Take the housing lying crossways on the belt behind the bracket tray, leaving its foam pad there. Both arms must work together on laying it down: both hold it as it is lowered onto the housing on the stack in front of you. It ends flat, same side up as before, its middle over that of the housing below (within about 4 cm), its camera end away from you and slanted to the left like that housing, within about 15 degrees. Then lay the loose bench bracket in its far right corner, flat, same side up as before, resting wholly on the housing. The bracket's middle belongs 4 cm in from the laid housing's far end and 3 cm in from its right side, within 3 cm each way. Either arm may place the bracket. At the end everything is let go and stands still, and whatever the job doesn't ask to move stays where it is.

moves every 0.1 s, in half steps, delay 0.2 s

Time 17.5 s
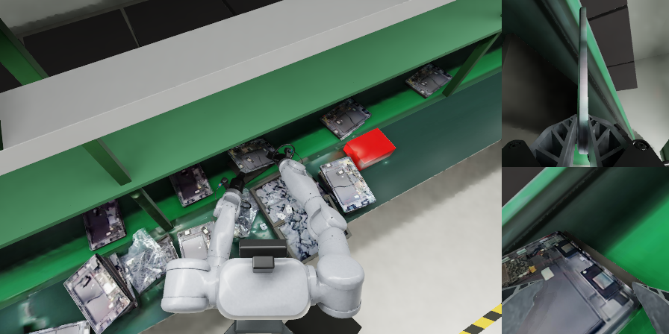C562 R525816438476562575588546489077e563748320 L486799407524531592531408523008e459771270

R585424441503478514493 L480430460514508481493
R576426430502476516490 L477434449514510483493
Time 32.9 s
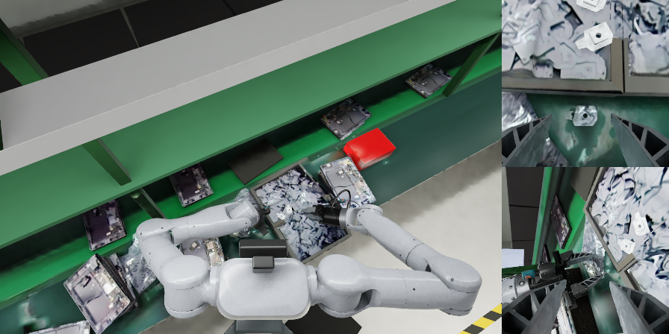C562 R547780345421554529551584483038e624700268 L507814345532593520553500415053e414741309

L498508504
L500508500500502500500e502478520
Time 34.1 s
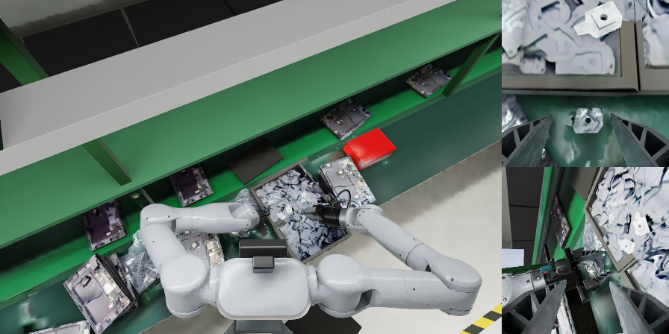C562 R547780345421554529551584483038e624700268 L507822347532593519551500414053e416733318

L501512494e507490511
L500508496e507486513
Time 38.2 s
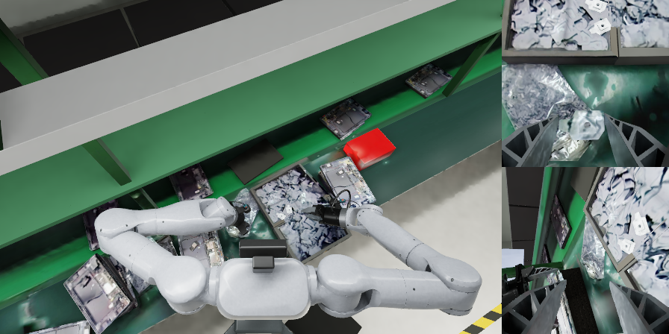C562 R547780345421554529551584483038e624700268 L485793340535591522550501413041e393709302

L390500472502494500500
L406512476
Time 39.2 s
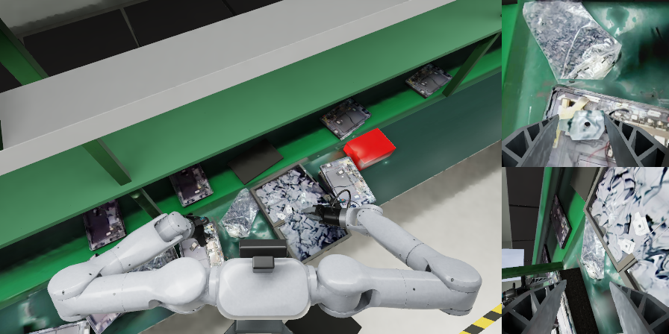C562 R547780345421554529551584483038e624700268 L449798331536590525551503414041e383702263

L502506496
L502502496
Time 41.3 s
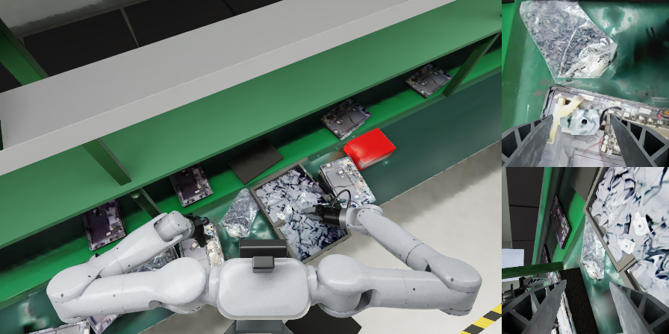C562 R547780345421554529551584483039e624700268 L449795330535591523551502414052e383701261

L500476504
L500490504
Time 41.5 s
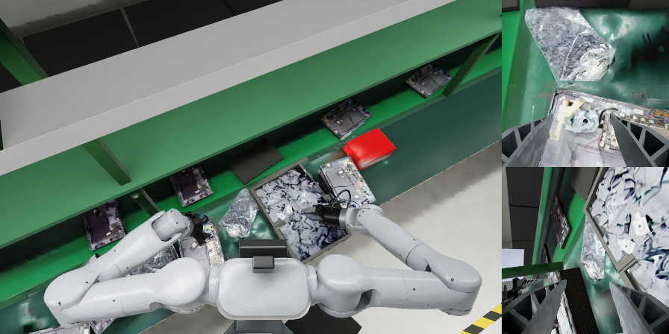C562 R547780345421554529551584483039e624700268 L449790330535591523551502414052e383701259

L500498500
hold
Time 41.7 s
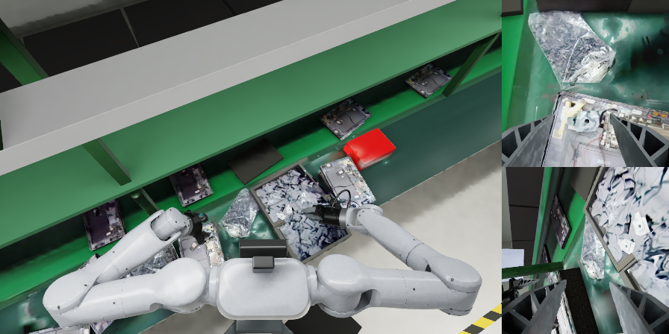C562 R547780345421554529551584483039e624700268 L449788331535590524551503414052e383701258

hold
hold
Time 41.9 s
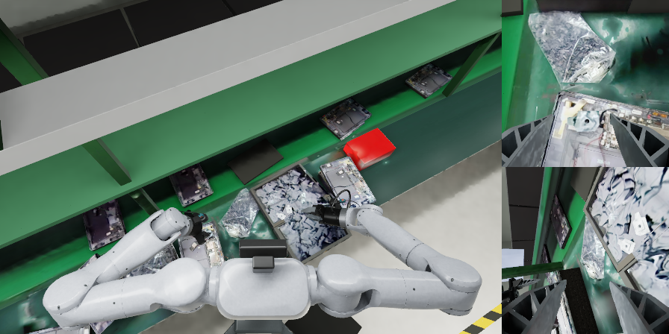C562 R547780345421554529551584483039e624700268 L449788331535590524551503414052e383701258

hold
hold
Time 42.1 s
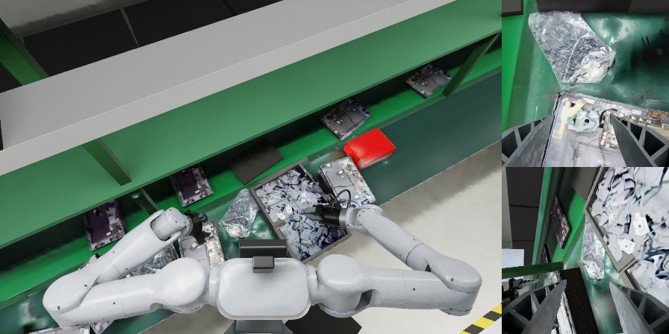C562 R547780345421554529551584483039e624700268 L449788331535590524551503414052e384701258

hold
hold
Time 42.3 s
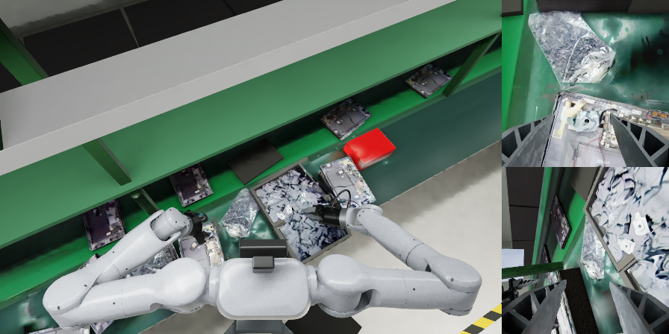C562 R547780345421554529551584483039e624700268 L449788331535590524551503414052e384701258

hold
hold
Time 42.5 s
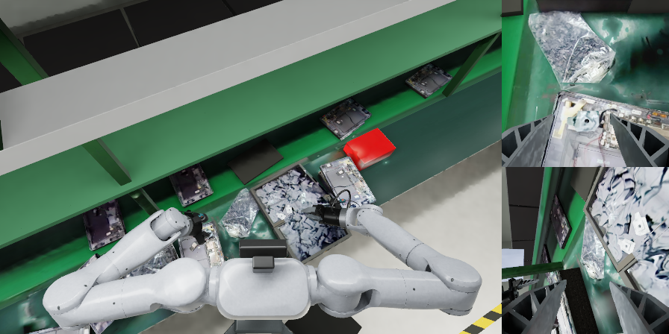C562 R547780345421554529551584483039e624700268 L449788331535590524551503414052e384701258

hold
hold
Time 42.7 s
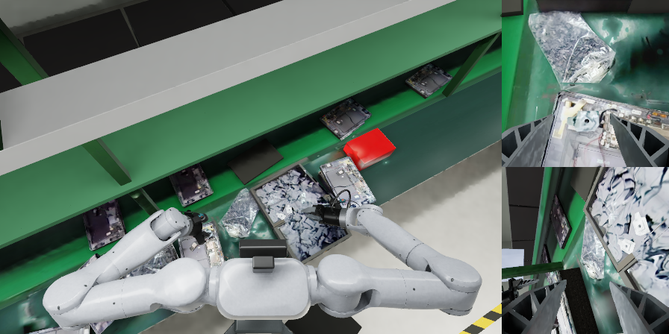C562 R547780345421554529551584483039e624700268 L449788331535590524551503414052e384701258

hold
hold
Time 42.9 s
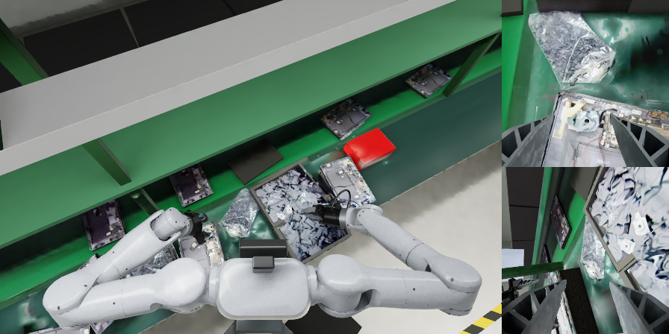C562 R547780345421554529551584483039e624700268 L449788331535590524551503414052e384701258

done
